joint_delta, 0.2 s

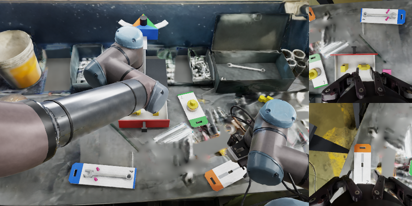R joints 66 -98 144 -136 -89 42, 339 -313 42, 0 1 -100, 91 42 0, 74. L joints 53 -65 97 -122 -90 -38, 567 40 75, 0 0 -100, -1 100 0, 40. Camera 5 3 847, 59 -4 -81, -3 -100 3

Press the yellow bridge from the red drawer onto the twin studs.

R500500500500500500501 L500511509480500504501
